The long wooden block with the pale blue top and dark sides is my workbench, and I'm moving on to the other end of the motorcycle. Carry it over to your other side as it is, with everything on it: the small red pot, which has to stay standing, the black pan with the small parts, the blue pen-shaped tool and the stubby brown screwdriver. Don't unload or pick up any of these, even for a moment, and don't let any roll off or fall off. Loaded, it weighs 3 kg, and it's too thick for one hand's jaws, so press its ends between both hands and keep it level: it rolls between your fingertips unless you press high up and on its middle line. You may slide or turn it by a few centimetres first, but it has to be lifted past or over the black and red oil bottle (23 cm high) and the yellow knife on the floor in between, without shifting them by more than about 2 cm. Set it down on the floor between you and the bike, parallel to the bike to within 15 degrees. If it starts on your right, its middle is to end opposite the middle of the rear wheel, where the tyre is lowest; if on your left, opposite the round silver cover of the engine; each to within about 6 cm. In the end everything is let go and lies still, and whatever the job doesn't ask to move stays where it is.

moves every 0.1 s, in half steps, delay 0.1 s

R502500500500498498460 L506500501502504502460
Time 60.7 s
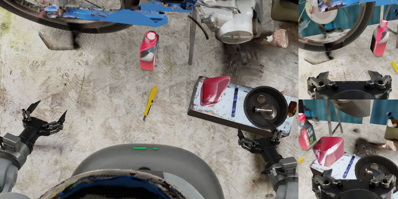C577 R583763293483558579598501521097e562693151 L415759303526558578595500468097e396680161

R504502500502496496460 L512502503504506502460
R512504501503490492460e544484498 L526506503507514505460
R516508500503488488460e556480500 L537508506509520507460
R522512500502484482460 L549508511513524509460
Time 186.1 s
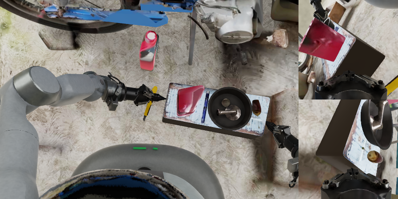C577 R606798299466569564482428567000e626657245 L512799318590543500462579451000e421683292

R469496507501498506500 L523490494497502494500e501510494
R471496507501496506500 L523490494e501508494
R471496507501496506500 L523490494
R471496507501496506500 L523490494
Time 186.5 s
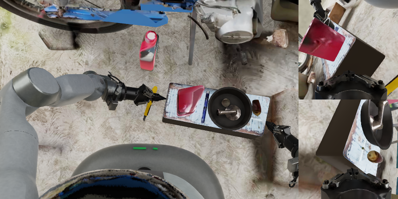C577 R606798299466569564482428567000e626656245 L512799318590543499462579451000e421684292

R471496507503496506500 L523490494
R471496507503496506500 L523490494
R471496507501498506500 L523490494
R471496507501498506500 L523490494
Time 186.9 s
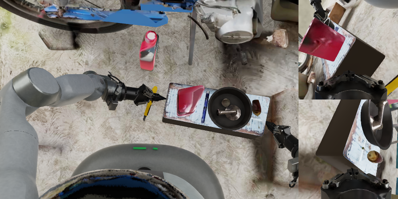C577 R606798299465568564482428567000e626657245 L512799318590543499462579451000e421684292

R471496507501498506500 L523490494
R471496507501496506500 L523490494
R471496507501496506500 L523490494
R471496507501496506500 L523490494
R471496507501496506500 L523490494
R471496507501498506500 L523490494
R486498503500498504500 L510492503500498498500
R500498502500498502500 L499496510
R508498501500500500500 L493498513502498500500
R506498501 L495498513
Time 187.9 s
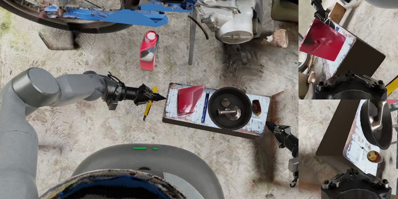C577 R606798299465568564482428567000e626657245 L512799318591542500463579451000e420684292

L497498506
R494500503 L508496497
R486500503500498502500 L514496495498500498500
R480498504 L516496494
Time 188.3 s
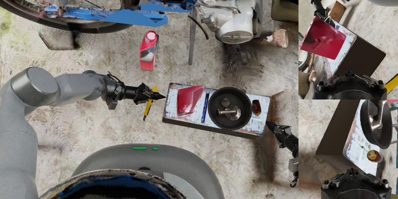C577 R606798299465568564482428567000e626656245 L512799319590543500463579452000e420684292

R482498506 L514496499
R477498506 L518494496500502498500
R473496507502498504500 L521492492498502496500
R467496507503496506500 L525490489
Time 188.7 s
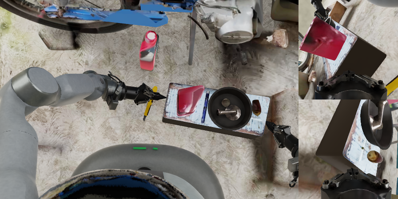C577 R606798299466569564482428567000e626656245 L512799319590543500463579451000e420684292

R467494509501496508500 L525490491
R469496509501496506500 L525490491
R469496507501498506500 L525490491
R469496507503498506500 L525490491
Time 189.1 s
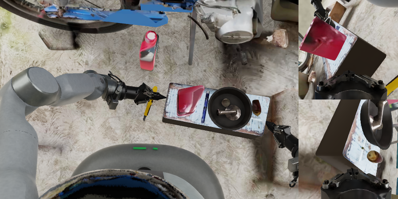C577 R606798299465569564482428567000e626656245 L512799319590543500462579451000e421684292

R469496507503496506500 L525490491
R467496509501496506500 L525490491
R469496509501496506500 L525490491
R469496507501496506500 L525490491
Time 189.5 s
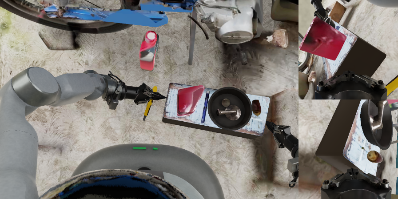C577 R606798299466568564482428567000e626657245 L512799319590543500462579451000e421684292

R469496507501496506500 L525490491
R469496507501496506500 L525490491
R469494507501496506500 L525490491
R469494507501496506500 L525490491
R469496507501498506500 L525490491
R469496507501498506500 L525490491
R467494507501498506500 L525490491
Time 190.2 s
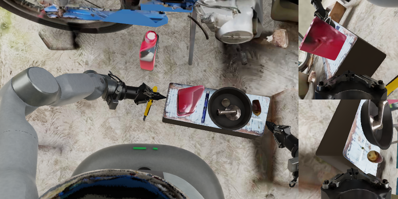C577 R606798299466569564482428567000e626656245 L512799319590543500462579451000e421684292

R451492513503496510500 L539484484497502492500
R436488519503494512500 L554476478497502490500
R422484522503492514500 L564468476497504488500
R410480527506492518500 L575462470495504486500
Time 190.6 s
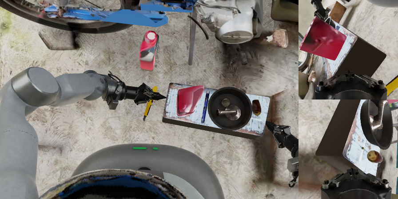C577 R606798299466569564482428567000e626656245 L512799319590543500462579451000e420684292

R404476530506492518500 L581456470494504484500
R399474534506492520500 L590450471494504482500
R399468534506492520500 L590446471492504481500
R401462534508490519500 L590440471492504481500
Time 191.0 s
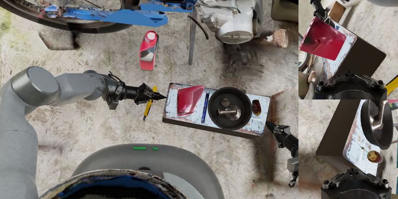C577 R606798299466569564482429568000e626656245 L512799319590543500462579452000e420683292

R401458534508490519500 L590436471494504480500
R401458534508492519500 L590432471494504480500e507494505
R399460532508492521500 L587432469492504481500e506496503
R500500500500500500500 L500500500500500500500
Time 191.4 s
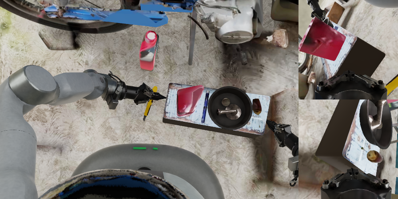C577 R605796300466569564482428567000e627654244 L511798319590544499461579453000e419683293

R500500500 L500500500500500500500
R488498499 L504508500
R488498501 L508506499
R488498501 L502504502e504506498
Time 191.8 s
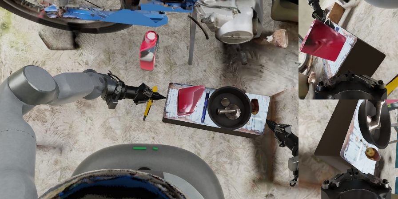C577 R606796300466569564481428567000e627654244 L512798318590544499461579452000e419683292

R488498501
R488498501
R488498501
R494500499 L494500505
R500502498 L490500505
R504504498500498504500 L488500503500498498500
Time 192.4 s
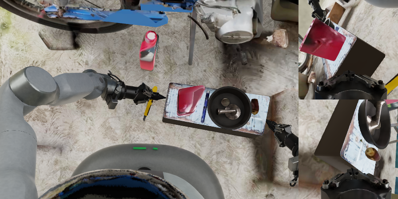C577 R606796300466569564482428567000e627655244 L512798319590543499461579452000e419683292

R508508497 L488500503
R512512497 L488502503500496498500
R512510499 L492500505
R512508501500498500500 L494502503
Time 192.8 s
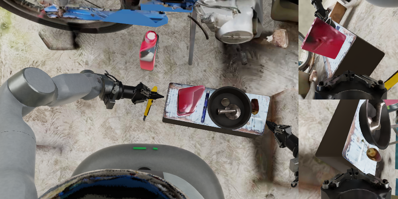C577 R606797299463568564483428567000e626656245 L510798319591542501463579451000e418684291

R512506503 L498502504
R512506501
R510504501
R510502499
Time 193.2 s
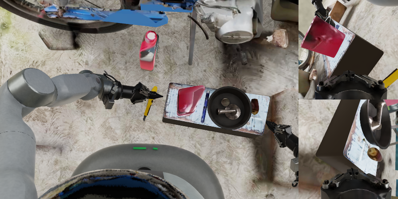C577 R606798300462567564483427566000e626658245 L509799320591542501464579451000e418684291

R512502501
R512502501
R512502501
R510502501
R510502501
R508502499
R508502499
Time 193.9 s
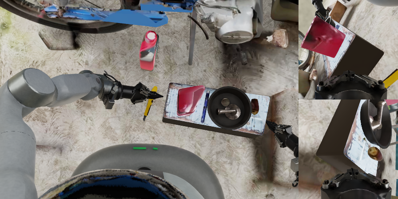C577 R607798300462567564482427566000e625658245 L509799320591542501464579451000e418685291

R506500499
R506500501
R506500499
R506500501
R506500501
R506500501
R508500499
R508500499
R506506499 L500504500
R506512499 L500510500
R504518500 L500516500
R504518502 L500518500
R504514502 L498514502
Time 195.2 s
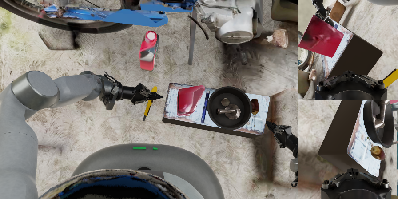C577 R607800300463568564482428567000e625660246 L510801320591542501464579451000e420686290

R504514502 L498514502
R504516500 L498514504
R502514500 L498512502
R502510502 L498510502
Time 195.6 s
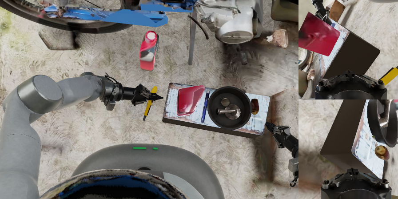C577 R607803300463568564482428567000e623663247 L510803320591542501464579451000e422689288

R504510502 L498510502
R504506500 L500506500
R504504500
hold
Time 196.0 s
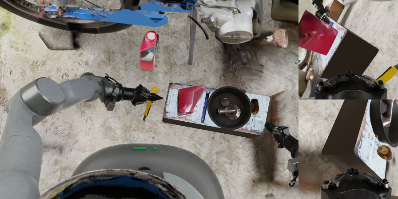C577 R607804300463568564482428567000e622664248 L510805320591542501464579451000e423691287

hold
hold
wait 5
R500494500 L500496500
R500488500 L500490500
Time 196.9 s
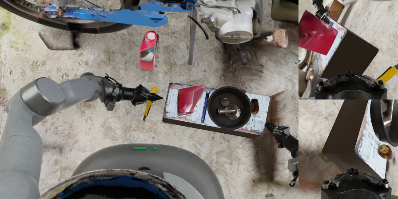C577 R607804300463568564482427566000e622664248 L509805320591542501464579451000e423690287

R500482500 L500482500
R504480496 L502478498
R504480496 L502478498
R504480496 L502480496
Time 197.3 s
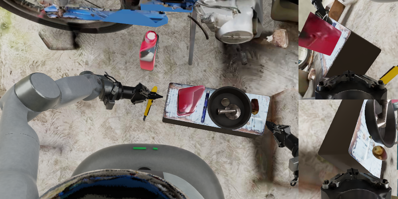C577 R607801300463567564482427566000e624661247 L509801320591542501463580452000e421687289

R504484496 L502484496
R504488498 L502488496
R504496496 L502494496
hold
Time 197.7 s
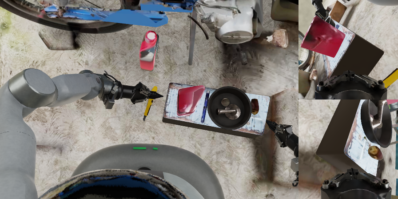C577 R607798300463567564482427566000e625658246 L509799320591542501464580452000e419684291

hold
hold
hold
hold
hold
